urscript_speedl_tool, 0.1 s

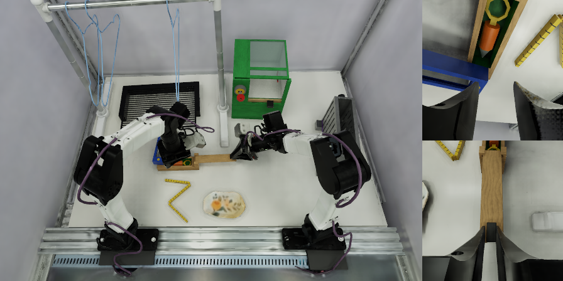R 46 908 462, -93 37 -4, -3 2 100, 12. L -195 901 442, 3 100 -2, 33 -2 -94, 45. Camera 980, -4 87 50, 100 4 0

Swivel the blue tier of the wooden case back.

speedl(in_tool([0.000, 0.000, 0.000, 0.00, 0.00, 0.00]), a=5) # right
rq_move(255) # right
speedl(in_tool([-0.034, -0.005, -0.010, 0.05, 0.01, -0.71]), a=5) # left
rq_move(100) # left
